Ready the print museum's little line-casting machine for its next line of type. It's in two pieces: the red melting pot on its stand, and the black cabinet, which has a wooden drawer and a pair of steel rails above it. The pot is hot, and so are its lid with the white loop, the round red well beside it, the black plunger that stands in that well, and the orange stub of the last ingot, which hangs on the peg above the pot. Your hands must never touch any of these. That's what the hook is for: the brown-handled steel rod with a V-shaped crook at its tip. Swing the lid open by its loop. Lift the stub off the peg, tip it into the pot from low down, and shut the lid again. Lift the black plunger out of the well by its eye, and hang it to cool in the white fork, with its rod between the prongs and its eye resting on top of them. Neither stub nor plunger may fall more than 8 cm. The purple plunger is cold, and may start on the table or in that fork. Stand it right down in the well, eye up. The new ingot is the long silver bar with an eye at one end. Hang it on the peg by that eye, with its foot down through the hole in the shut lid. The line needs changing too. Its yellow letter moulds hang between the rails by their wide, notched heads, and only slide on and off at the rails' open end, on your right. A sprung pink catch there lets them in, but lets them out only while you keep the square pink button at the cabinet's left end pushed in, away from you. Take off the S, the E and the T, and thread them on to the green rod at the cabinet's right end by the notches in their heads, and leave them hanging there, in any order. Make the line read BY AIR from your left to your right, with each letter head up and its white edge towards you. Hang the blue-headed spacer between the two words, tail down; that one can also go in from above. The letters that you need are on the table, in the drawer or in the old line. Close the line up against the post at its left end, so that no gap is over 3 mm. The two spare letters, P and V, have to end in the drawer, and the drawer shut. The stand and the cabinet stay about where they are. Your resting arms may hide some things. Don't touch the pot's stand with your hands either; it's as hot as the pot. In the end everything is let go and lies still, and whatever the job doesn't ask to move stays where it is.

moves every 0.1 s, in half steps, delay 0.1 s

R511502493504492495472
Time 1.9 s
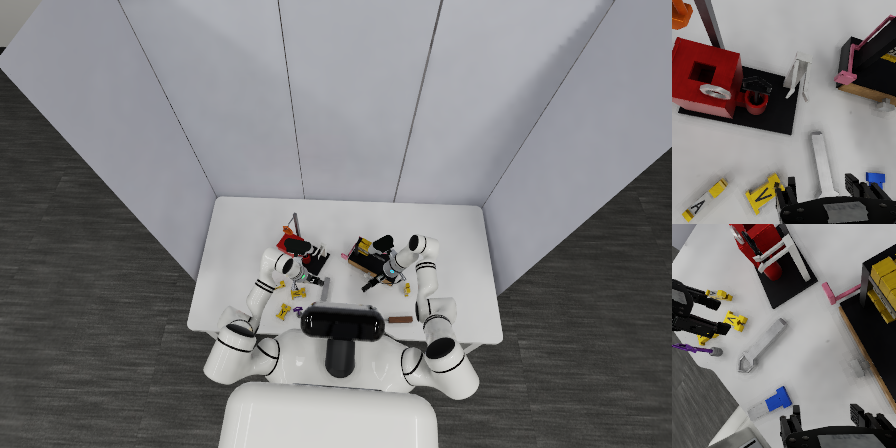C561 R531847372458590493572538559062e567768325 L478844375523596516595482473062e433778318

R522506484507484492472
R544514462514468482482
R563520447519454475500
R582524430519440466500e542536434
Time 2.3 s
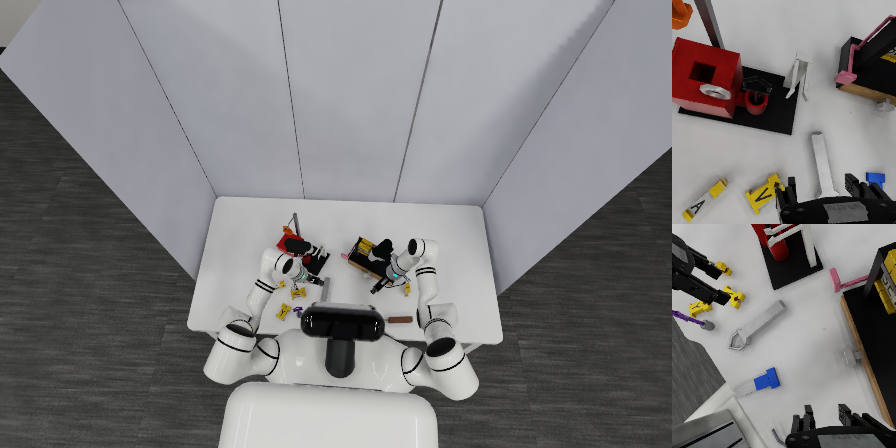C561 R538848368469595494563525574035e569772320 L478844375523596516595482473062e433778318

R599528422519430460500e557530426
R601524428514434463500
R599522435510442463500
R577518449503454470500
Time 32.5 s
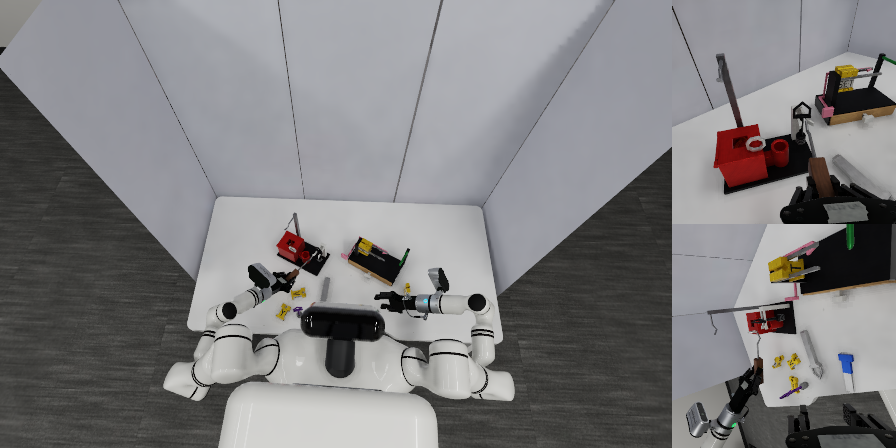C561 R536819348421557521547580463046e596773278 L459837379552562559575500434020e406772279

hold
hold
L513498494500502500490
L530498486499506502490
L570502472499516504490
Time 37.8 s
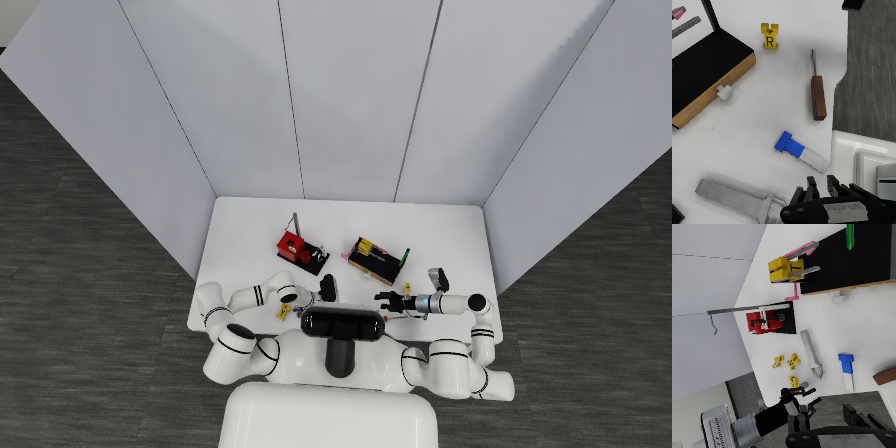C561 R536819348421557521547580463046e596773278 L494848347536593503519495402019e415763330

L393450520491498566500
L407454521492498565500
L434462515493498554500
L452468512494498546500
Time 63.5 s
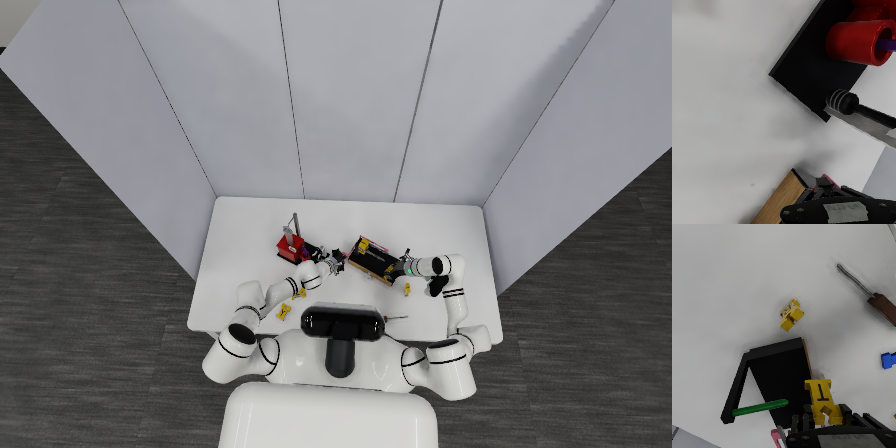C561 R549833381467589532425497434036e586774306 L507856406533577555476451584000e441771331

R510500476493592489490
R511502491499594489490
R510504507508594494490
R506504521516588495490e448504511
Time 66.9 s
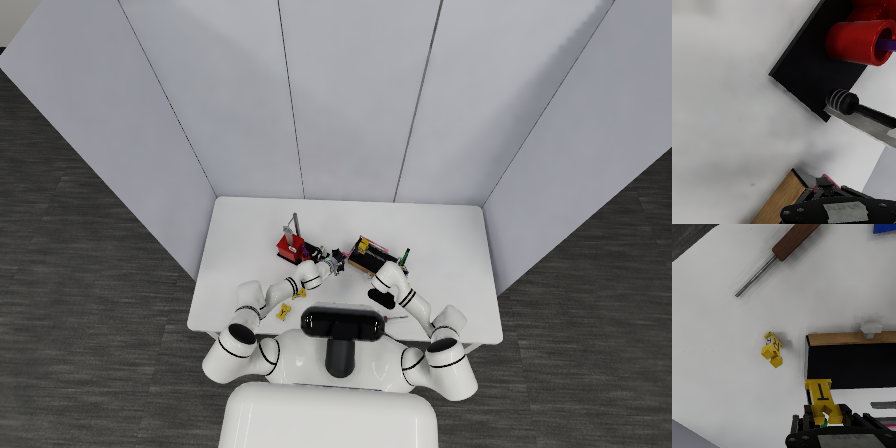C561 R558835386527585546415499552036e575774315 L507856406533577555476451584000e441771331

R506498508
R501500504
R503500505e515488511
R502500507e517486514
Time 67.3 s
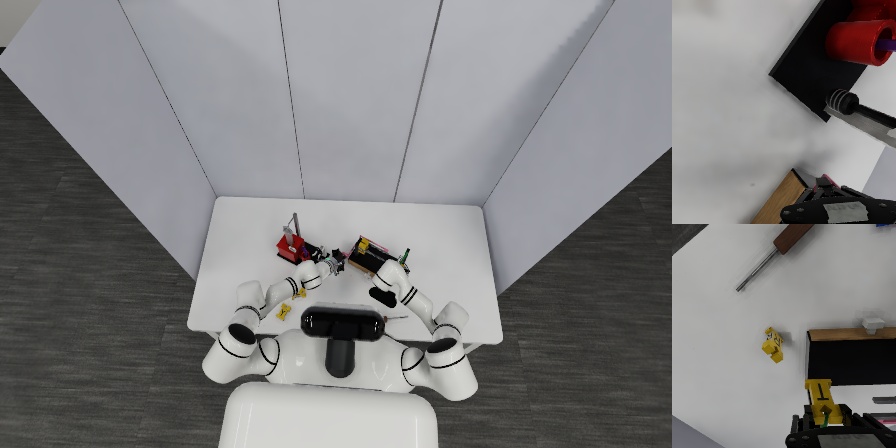C561 R558835387527584546415499552036e576772317 L507856406533577555476451584000e441771331

R506496508
R502496507
R501500504
R502500507
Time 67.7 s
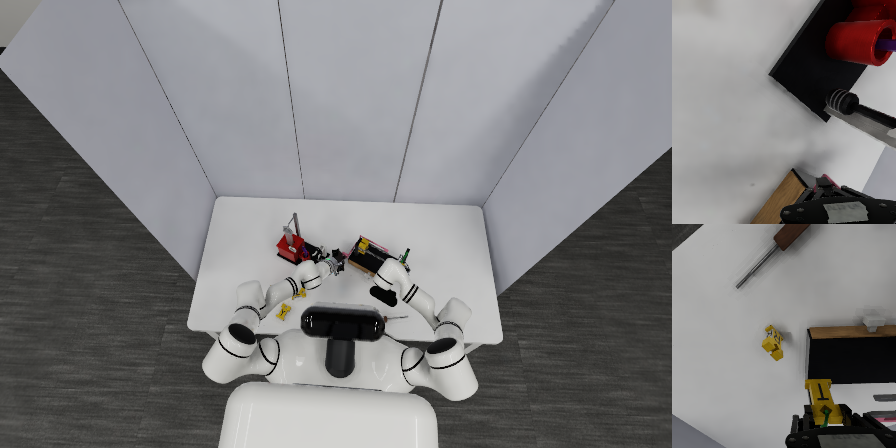C561 R559835388527584546415499552036e578771319 L507856406533577555476451584000e441771331

R503500505e511488510
R502498507e511488510
R504496508
R502498507
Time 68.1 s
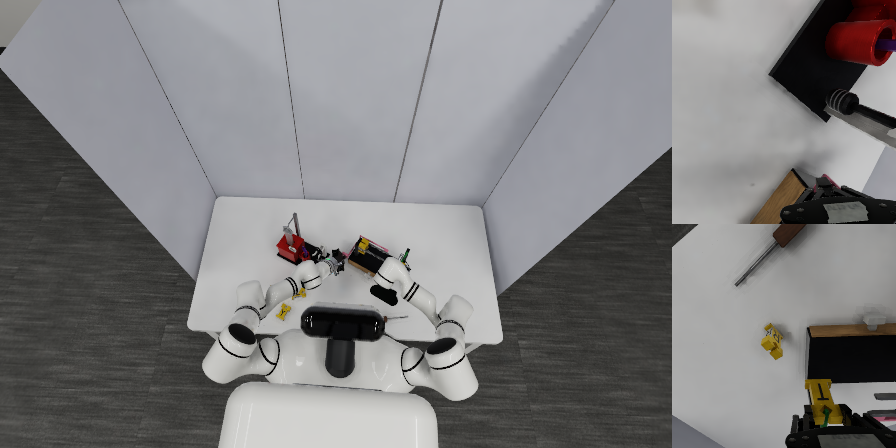C561 R560835389527584546415499552036e579769320 L507856406533577555476451584000e441771331

R501500504
R503498505
R502498507
R502498507
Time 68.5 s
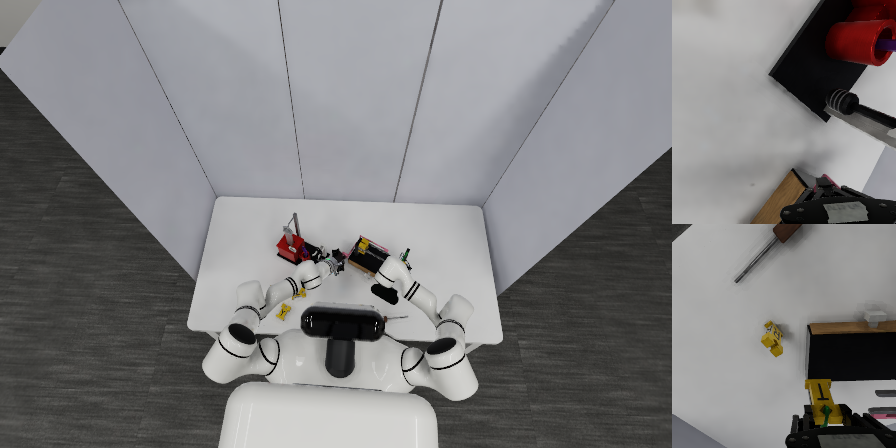C561 R560835390527584546415499552036e579769321 L507856406533577555476451584000e441771331

R500500506e508490507
R501500504e510490507
R503498505
hold
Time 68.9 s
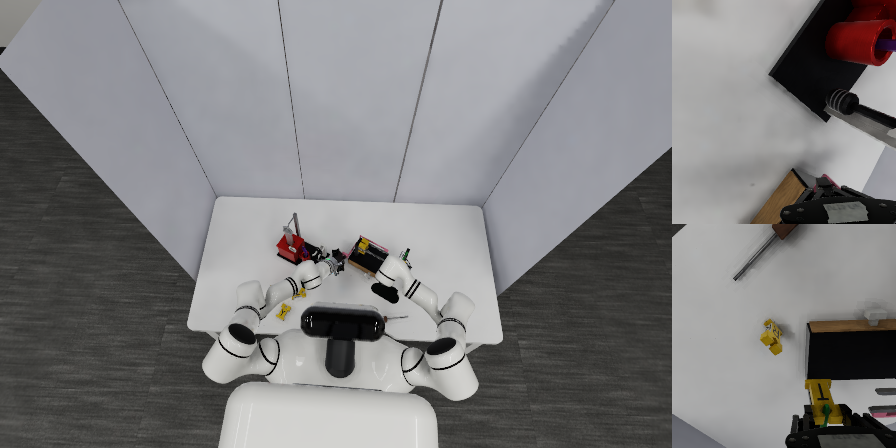C561 R561835391527584546415499552036e580768322 L507856406533577555476451584000e441771331

hold
hold
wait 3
R500500500499500502515
R500500500499500502515
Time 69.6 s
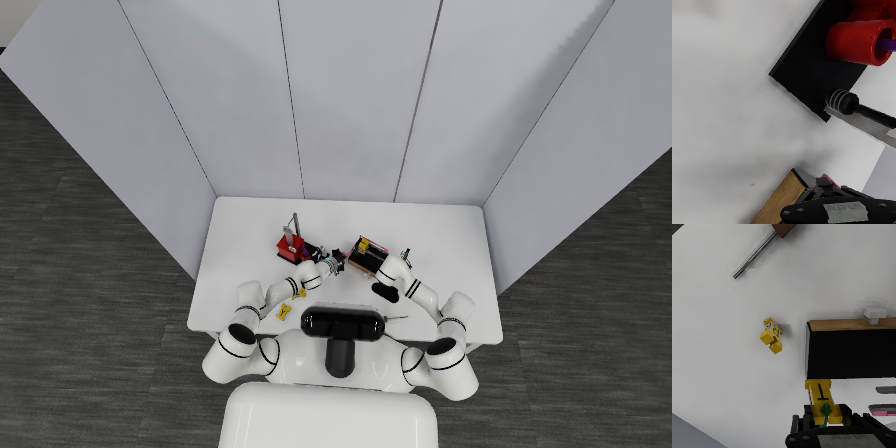C561 R561835391527585546415499552037e580767322 L507856406533577555476451584000e441771331

R500500500500500500512
hold
hold
hold
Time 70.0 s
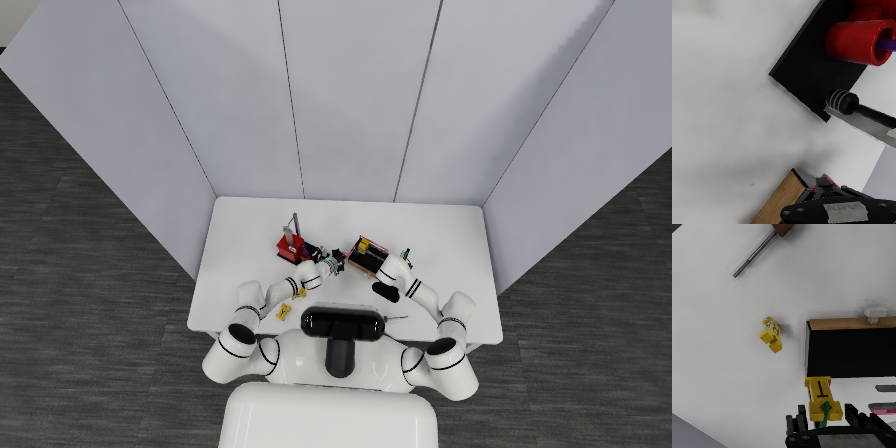C561 R561835392527584546415499552050e581767322 L507856406533577555476451584000e441771331

hold
R495486490
R488472484
R484466484499496502500
R484468491497492501500
R479478506492470499500
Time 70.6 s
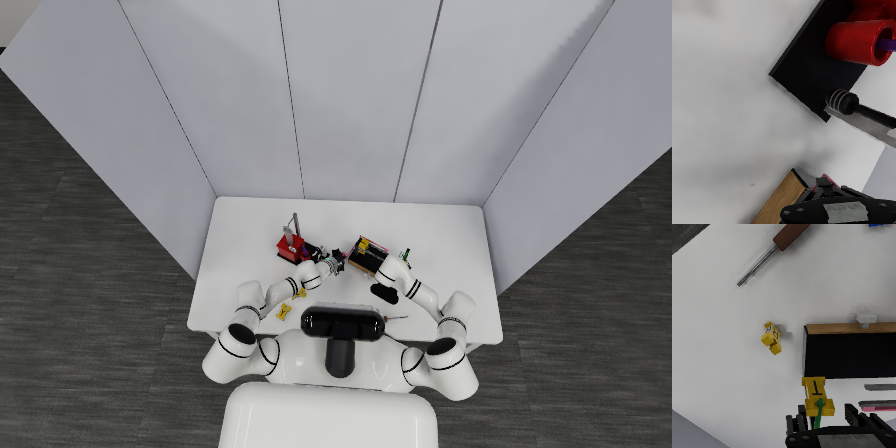C561 R558830388525585546414499550050e581766323 L507856406533577555476451584000e441771331

R472488521485452500500
R463492536482430503500
R456496547482412505500
R456494551491408508500e532464512
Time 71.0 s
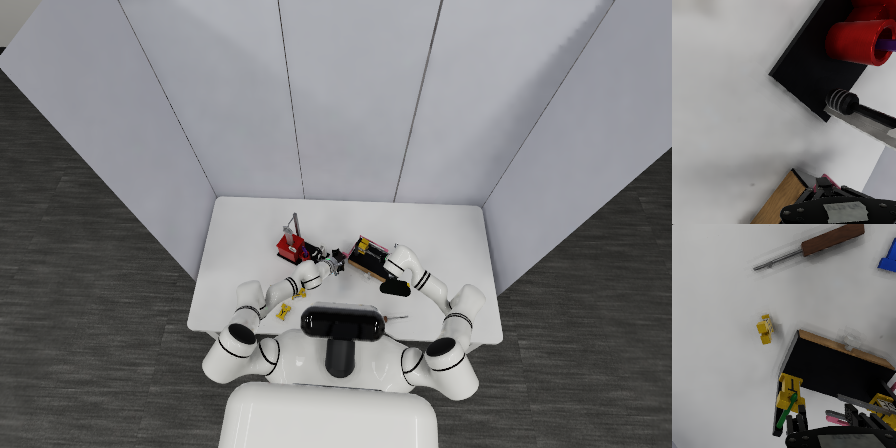C561 R549829392505591541400502507050e586761326 L507856406533577555476451584000e441771331

R454494552499408510500e515474513
R450502545505412512500
R452496545510416514500
R459494542513432513500
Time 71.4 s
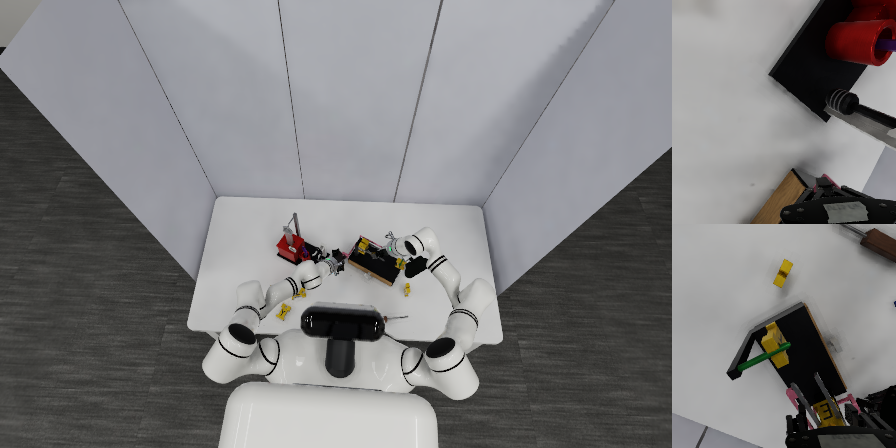C561 R539830401473590533420498440050e589755329 L507856406533577555476451584000e441771331

R466494535515448513500
R470498520509466511500
R478500510504480508500
R484498503503490503500
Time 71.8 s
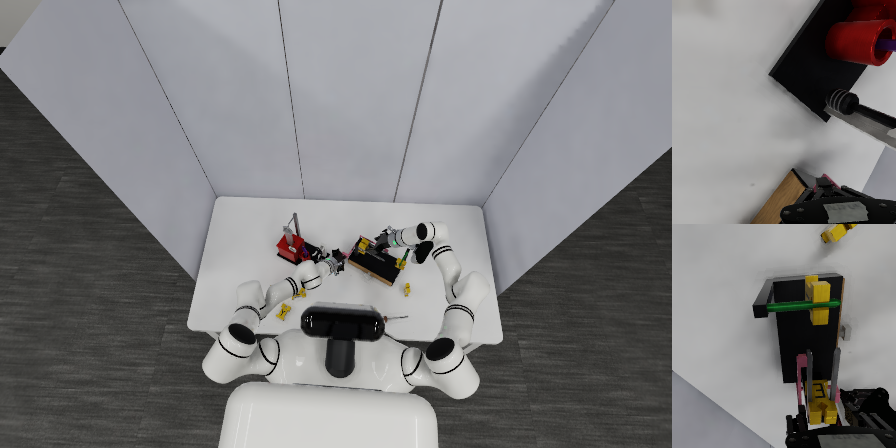C561 R534829407456585528446500416050e585752333 L507856406533577555476451584000e441771331

R491498501
R496500501
hold
hold
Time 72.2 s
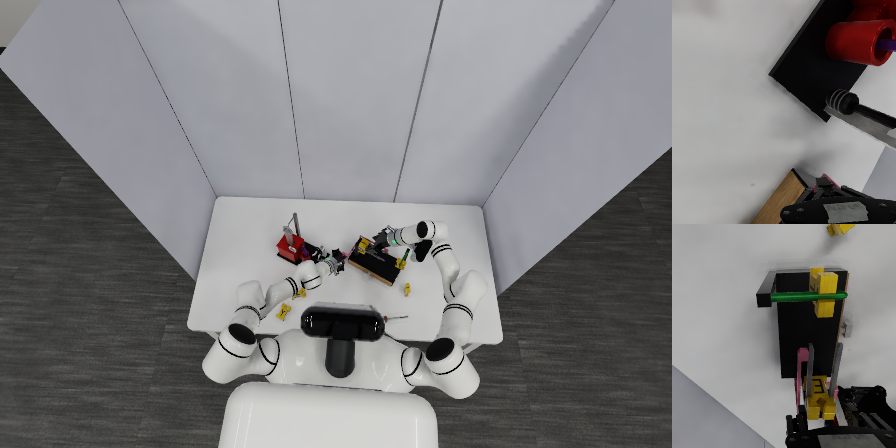C561 R533829407455585528448500415050e584752334 L507856406533577555476451584000e441771331

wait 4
R492510504
R487518506
R481524507
R480524508
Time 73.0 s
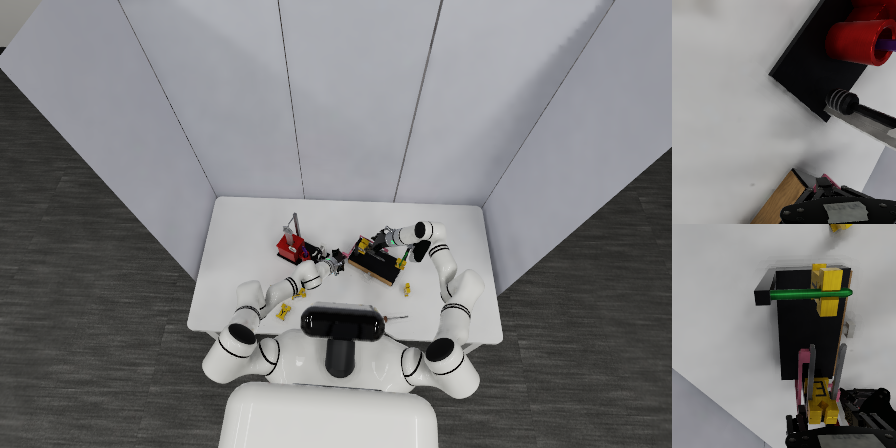C561 R531831408455585528448500415050e582752334 L507856406533577555476451584000e441771331

R484520505
R488514505
R493506502
R496502501
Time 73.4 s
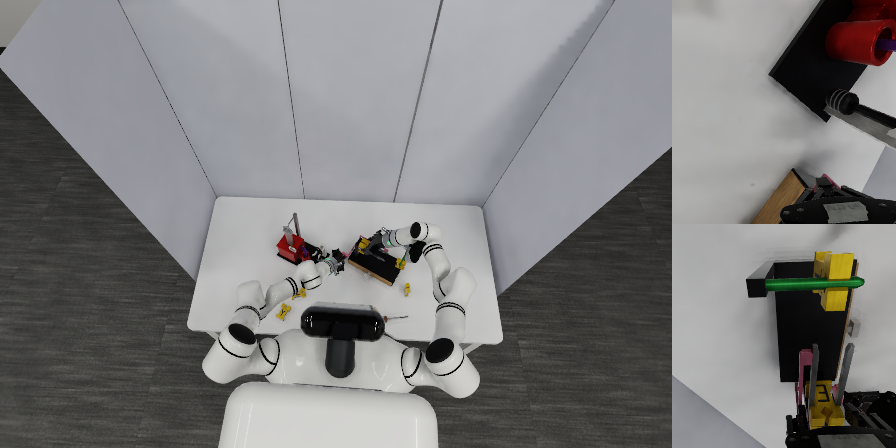C561 R529835409455585528448500415050e577753336 L507856406533577555476451584000e441771331

hold
hold
R499498502500500500475
R500498500500500500475
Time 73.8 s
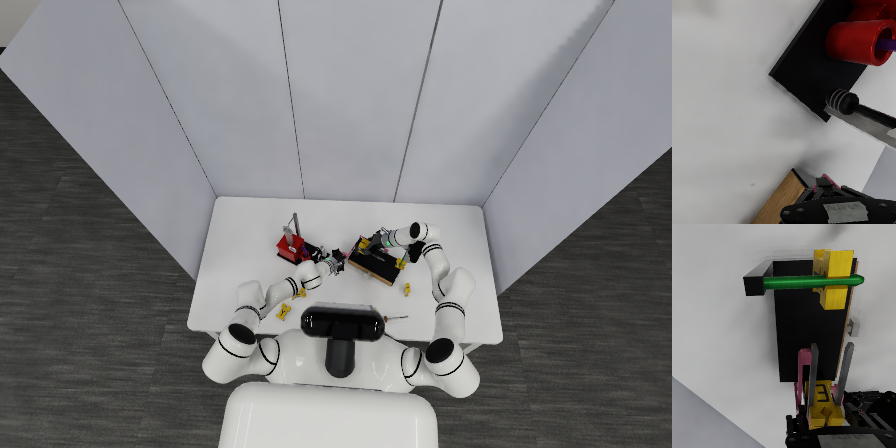C561 R529835409455585528448500415046e577753336 L507856406533577555476451584000e441771331

R500498500500500500483
R500500500500500500490
R500500500500500500489
R500500500500500500489
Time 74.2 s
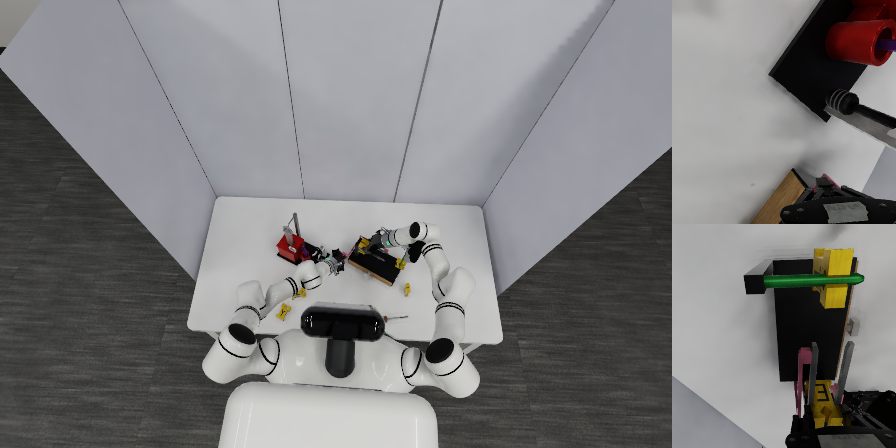C561 R528835409455585528448500415036e578753335 L507856406533577555476451584000e441771331

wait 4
R515498492
R528498484
R549500472
R562504465
R569506461
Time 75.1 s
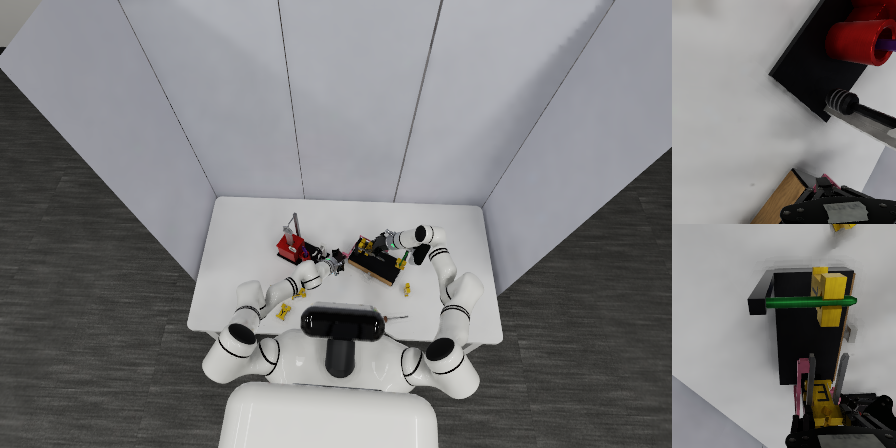C561 R533834406454584528448500414036e583755332 L507856406533577555476451584000e441771331

R569504461
R567502463
R567502463
R553502465
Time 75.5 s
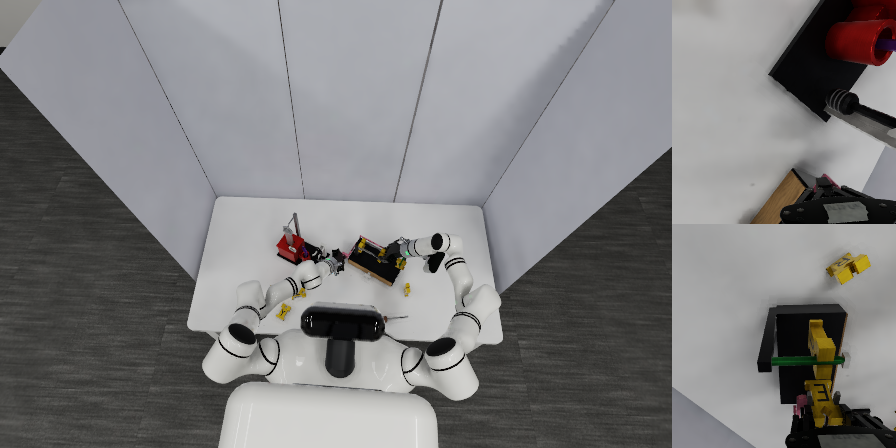C561 R545835399454584528449500414036e593756325 L507856406533577555476451584000e441771331

R540502469
R510500461
R494498452
R490500453497506497490
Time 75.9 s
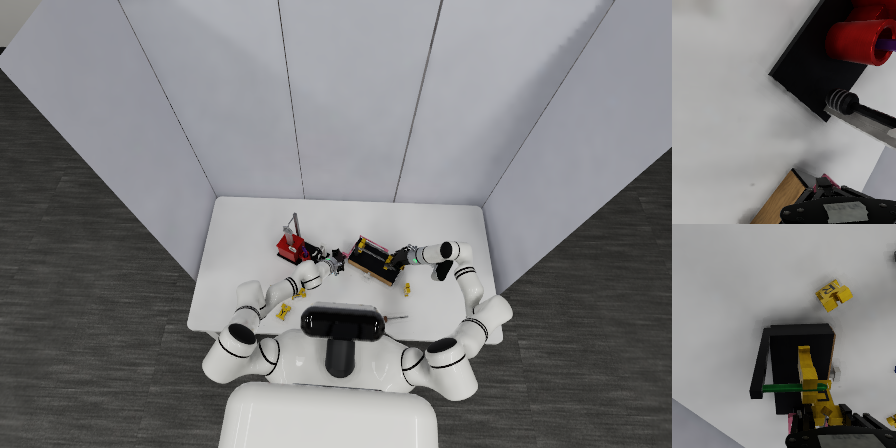C561 R549834391454584527448499415036e599758318 L507856406533577555476451584000e441771331

R500500460495514496490
R508496461490538493490e513518460
R517494455485558487490e503522463
R515494461488572486490
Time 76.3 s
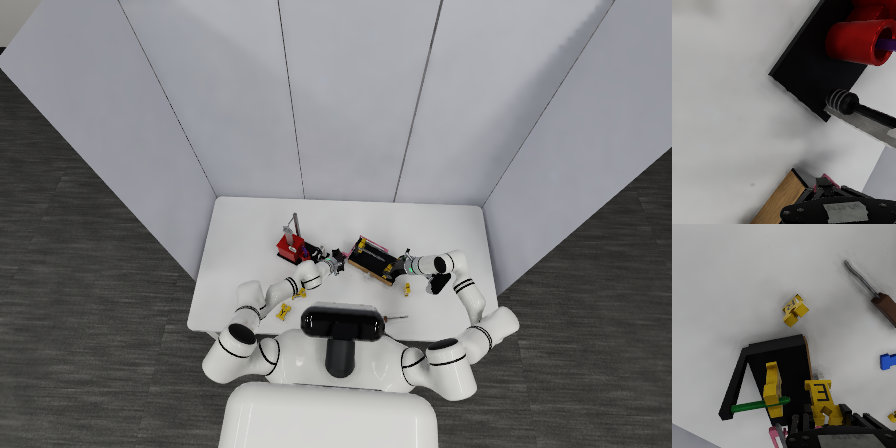C561 R548834382463588530430496428036e602761311 L507856406533577555476451584000e441771331

R514496469490584486490
R515500486495588488490
R511502499501588490490
R506502514511586493490e391560507
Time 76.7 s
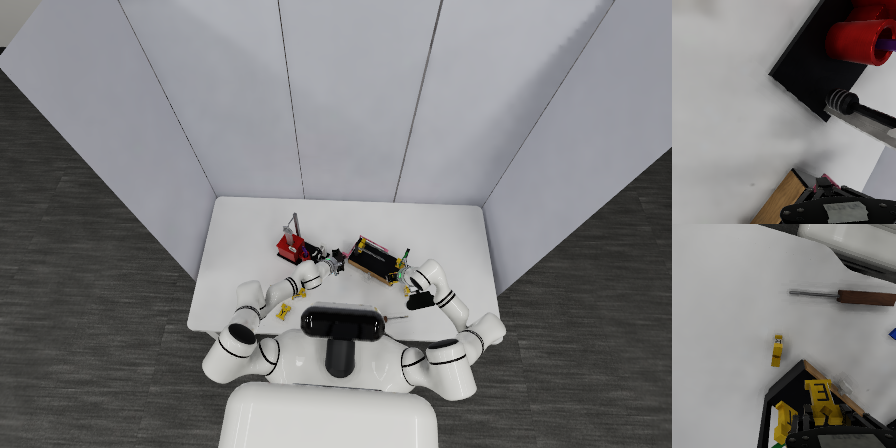C561 R554834377494592538401500485036e594768309 L507856406533577555476451584000e441771331

R503504524517584493490e387550506
R499508523518570497490
R496506524517554499490
R501504517513534500490
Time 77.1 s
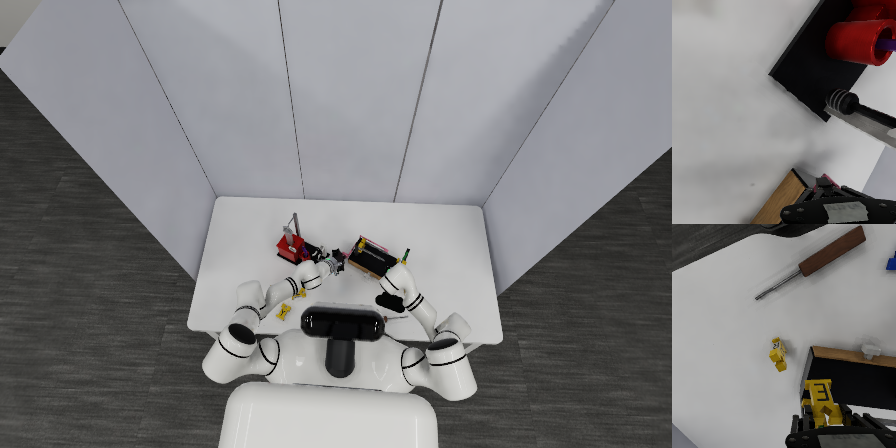C561 R556835382521587544409501541036e576776311 L507856406533577555476451584000e441771331

R496502511507520498490e489492520
R500500506504510499490e504488520
R506496506
R510498503
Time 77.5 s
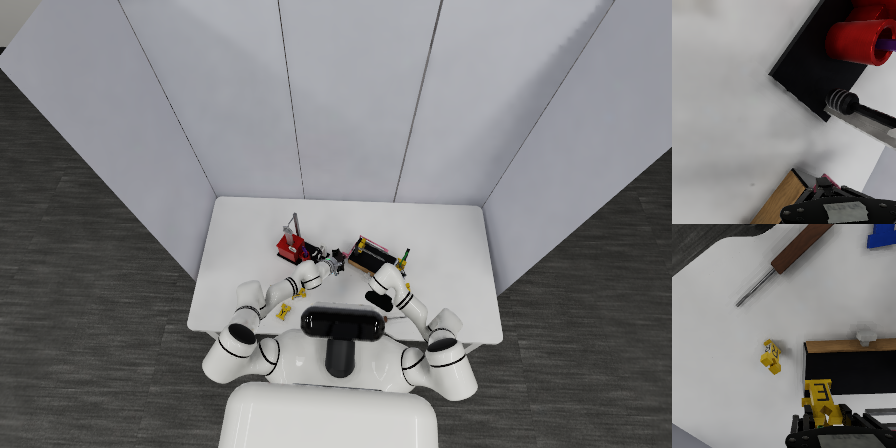C561 R555835384526585545415499552036e572776313 L507856406533577555476451584000e441771331

R506500502
R508498502
R508498502
R506500502
hold
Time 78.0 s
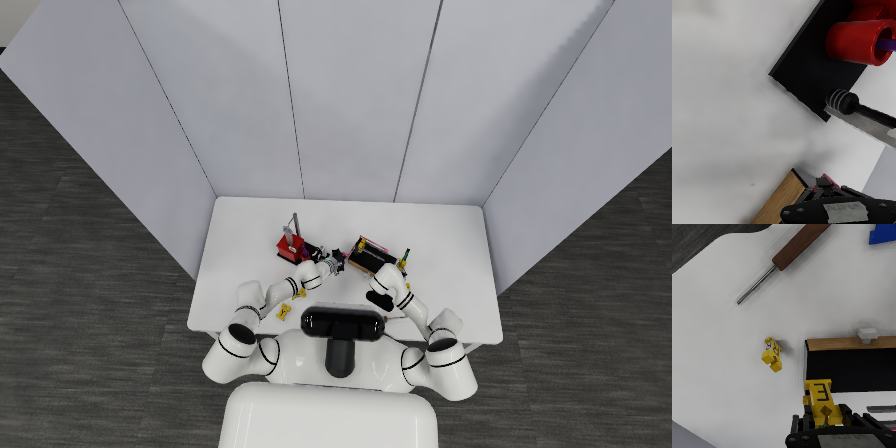C561 R556835384527585545415499552036e572776313 L507856406533577555476451584000e441771331

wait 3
R502500501
R503500503
R503500503
R503500503e521484519
R501498504e524480524
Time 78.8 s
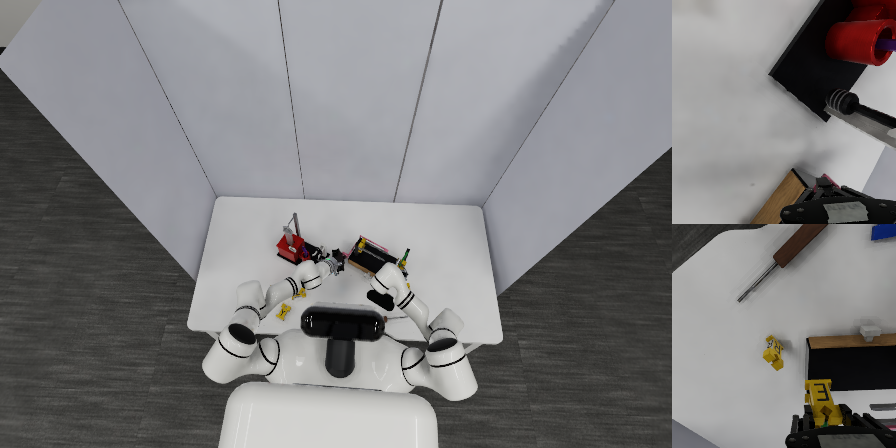C561 R557835384527585545415499553036e573776313 L507856406533577555476451584000e441771331

R505494510
R503496509
R500500506
R500498506e512486514
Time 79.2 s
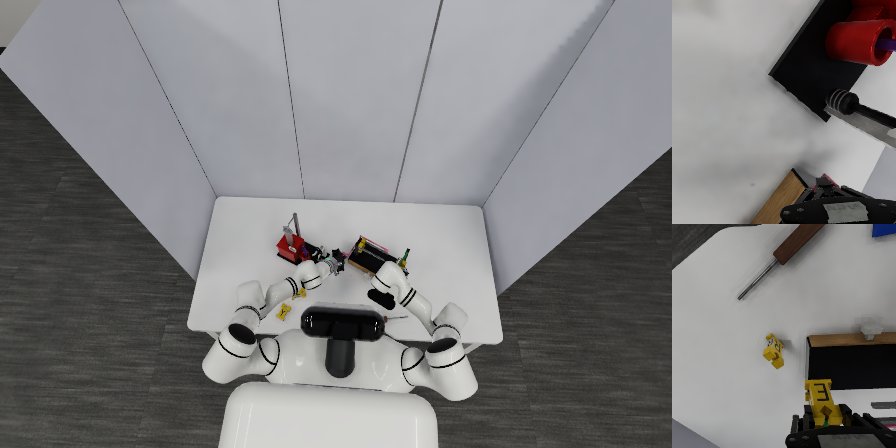C561 R557835385527585545415499553036e576773316 L507856406533577555476451584000e441771331

R501498504e515484518
R504496508
R504498508
R500500506
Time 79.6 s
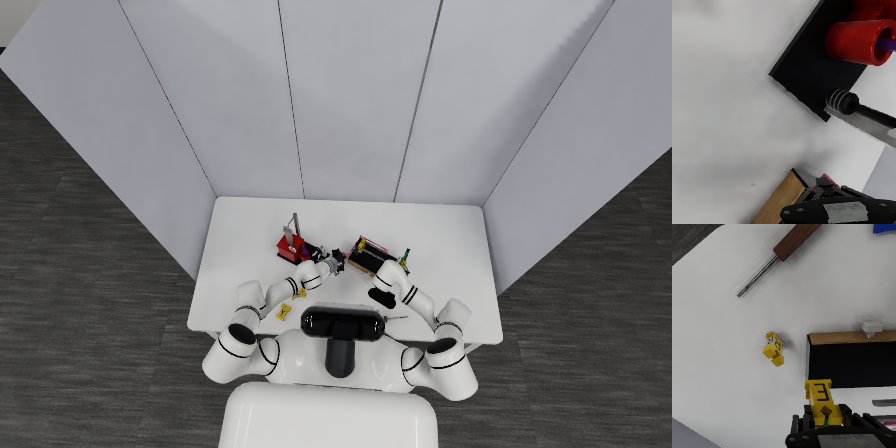C561 R558835386527585545415499553036e578771318 L507856406533577555476451584000e441771331

R500498506
R500498506e508488513
R500498506e510486514
R504498508
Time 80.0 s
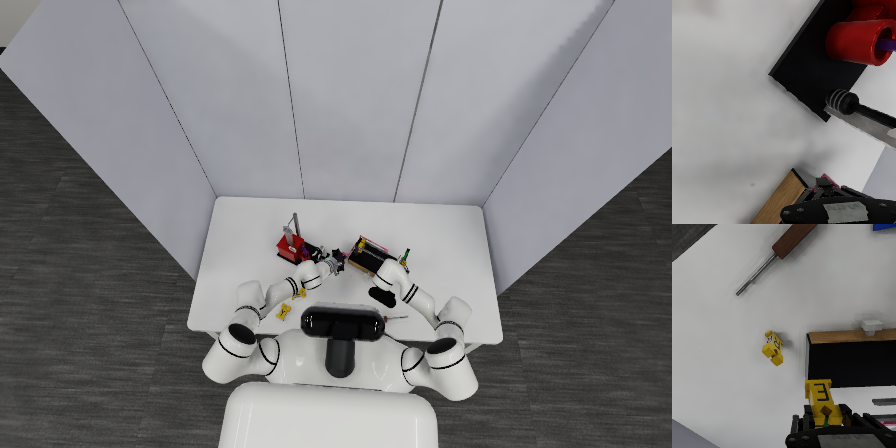C561 R558835387527585545415499553036e578770319 L507856406533577555476451584000e441771331

R502498507
R500500506
R500498506
R500498506
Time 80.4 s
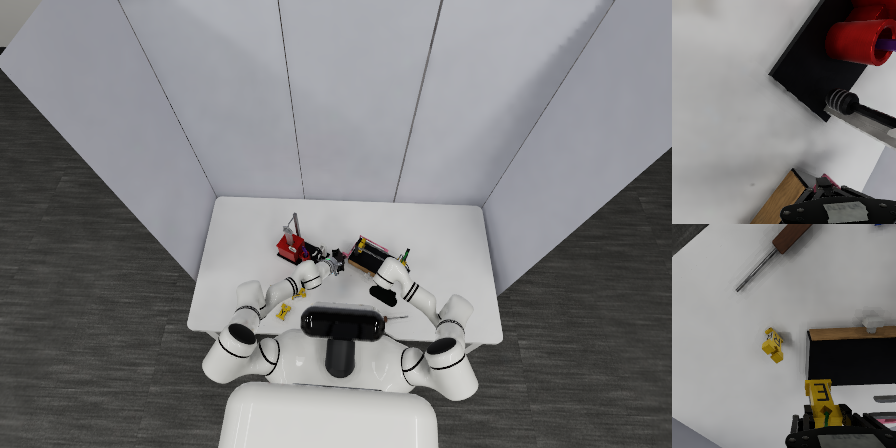C561 R559835388527585545415499553036e579769320 L507856406533577555476451584000e441771331

R500498506
R502498507
R502498507e507488511
R502498507e507488511
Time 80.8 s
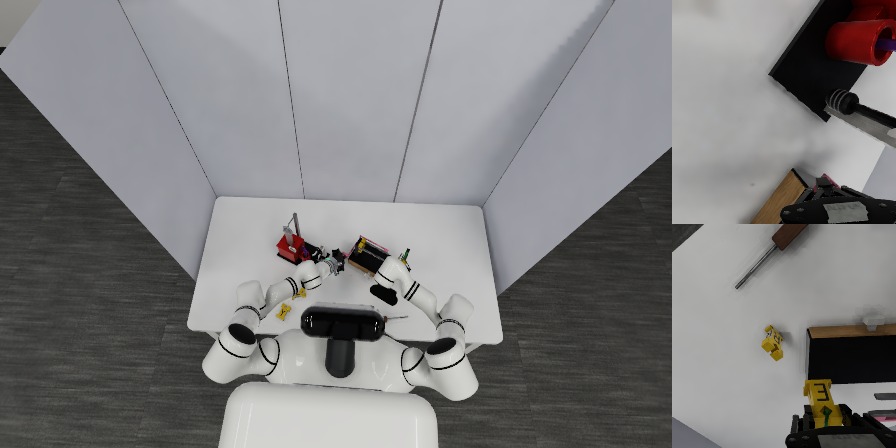C561 R560835389527585545415499553036e579769321 L507856406533577555476451584000e441771331

R502498507
R502498507
R500498506
R500498506
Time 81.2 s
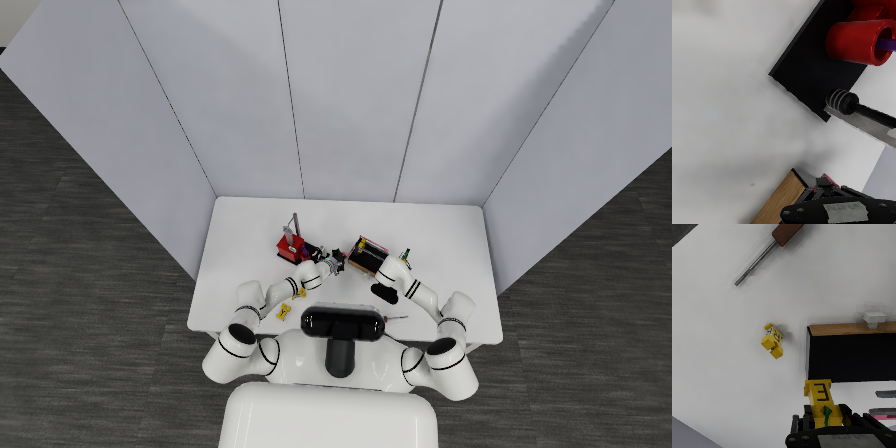C561 R560835390527585545415499553036e580767322 L507856406533577555476451584000e441771331

R500498506
R500498506
R501498504
hold
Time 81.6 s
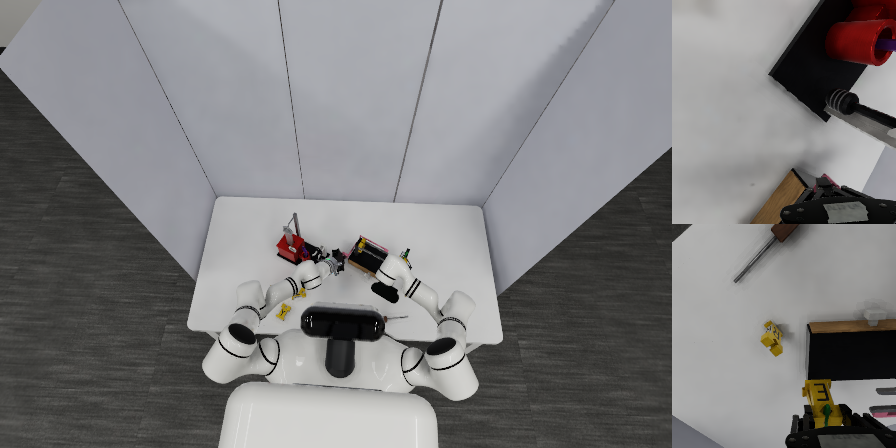C561 R561835391527585545415499553036e580767322 L507856406533577555476451584000e441771331

hold
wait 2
R499498502501498498515
R499500502501498498515
R499500502500500500512
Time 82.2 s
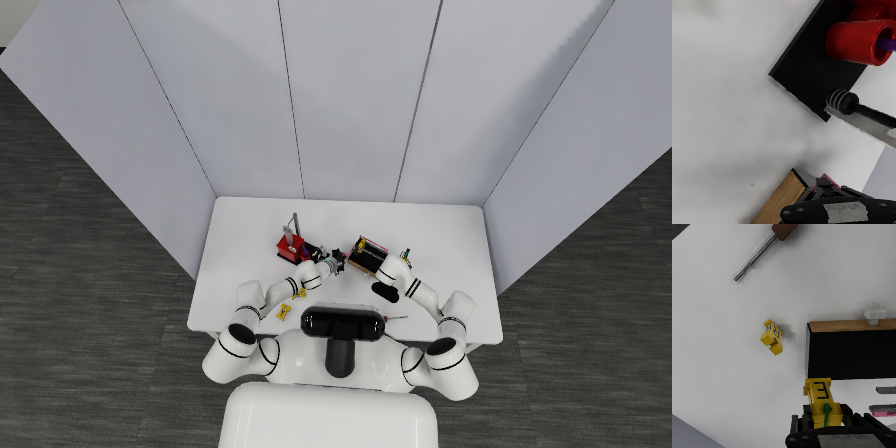C561 R561835391527585545415499552043e580767322 L507856406533577555476451584000e441771331

hold
hold
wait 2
R494486492
R490472484
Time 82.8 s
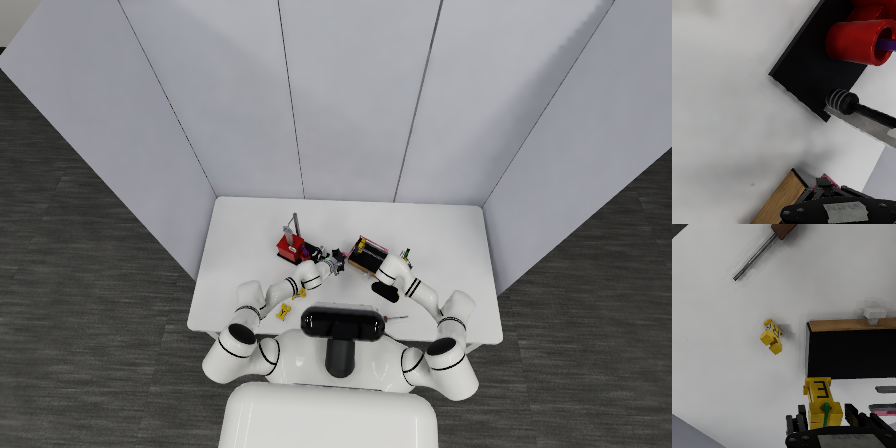C561 R561835391527585545415499553050e580767323 L507856406533577555476451584000e441771331

R486466485500496500500
R485468489498492499500
R475480505489470501500
R466490521482452503500
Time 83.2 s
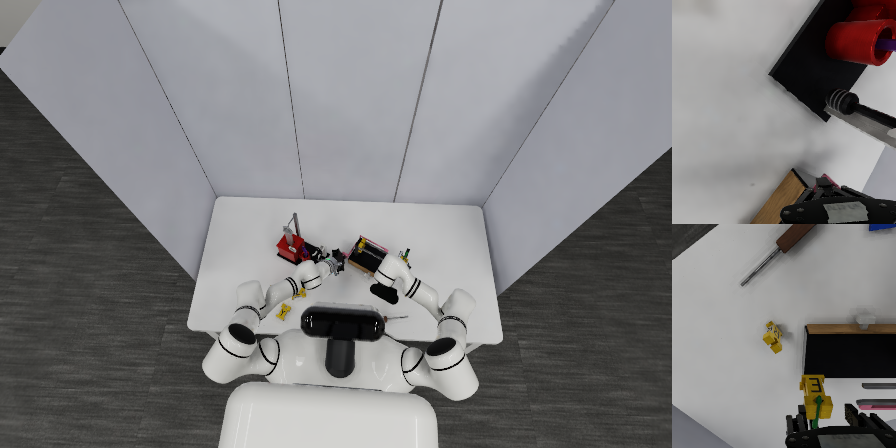C561 R557829388524586545411501546050e581765324 L507856406533577555476451584000e441771331

R456494538482430505500
R445496547484412505500e529462520
R445496554491408508500e523468514
R441500552496406511500
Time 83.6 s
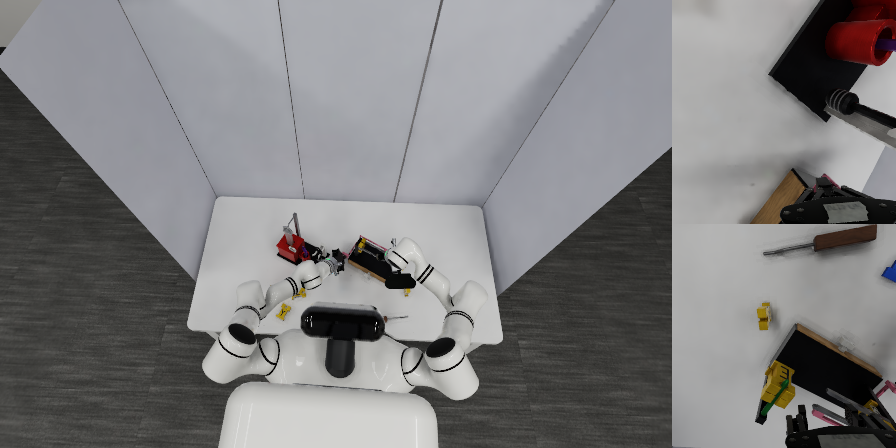C561 R546829395498592540401502489050e586758328 L507856406533577555476451584000e441771331

R442500549504410514500
R444494551512418516500
R451496541512434514500
R457496535513448513500
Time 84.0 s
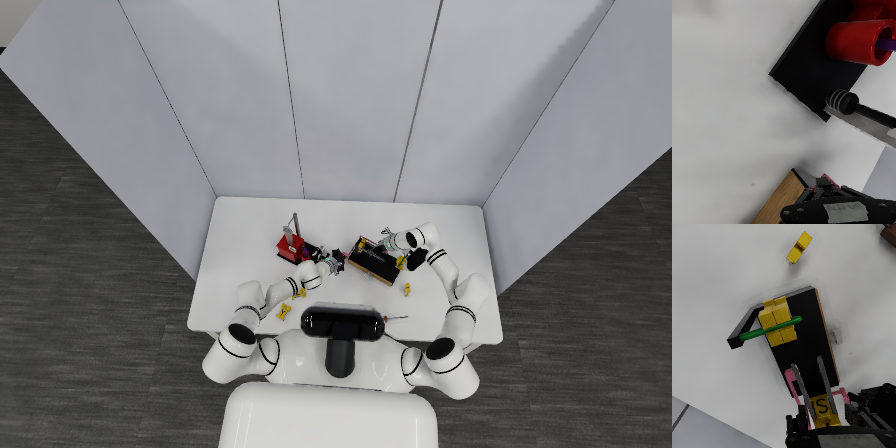C561 R535829405467589531429498430050e587753332 L507856406533577555476451584000e441771331

R462502515509464511500
R472502508506480508500
R483502501501492504500
R488500498
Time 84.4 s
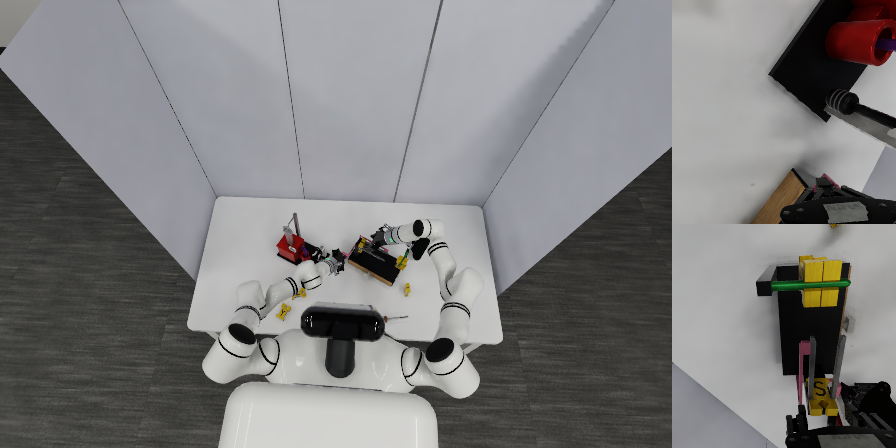C561 R531829409455585528447500415050e582751335 L507856406533577555476451584000e441771331

R490502497
R493502496
R493502496
R493502496
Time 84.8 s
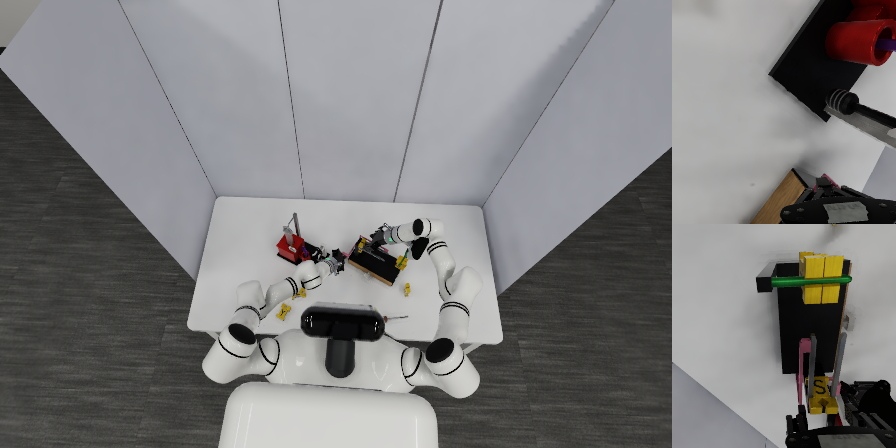C561 R530829409455585528447500415050e581751336 L507856406533577555476451584000e441771331

R497502497
hold
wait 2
R493510502
R488520505
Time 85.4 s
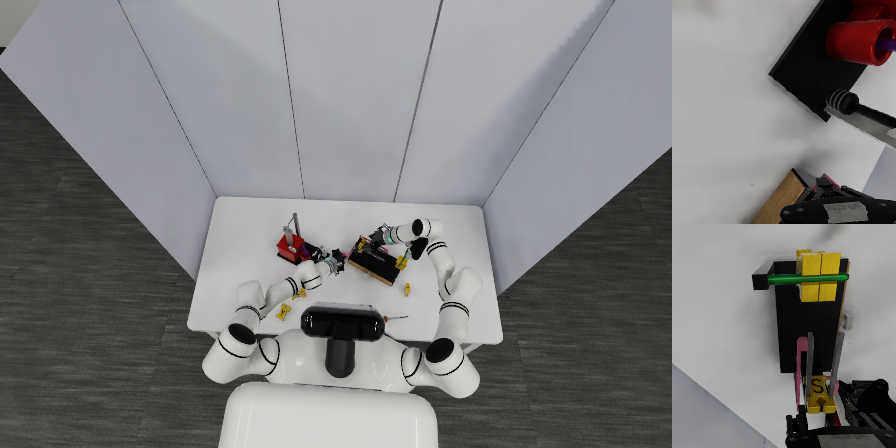C561 R529829409455585528447499415050e580751336 L507856406533577555476451584000e441771331

R482522509
R480522510
R482518509
R486514506
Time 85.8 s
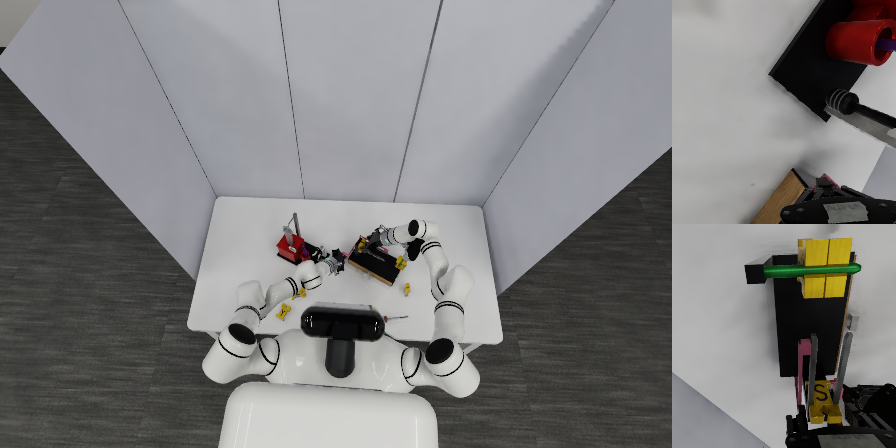C561 R527834410455585527447499415050e576752337 L507856406533577555476451584000e441771331

R492506504
R495500503
R499498504
R499498504
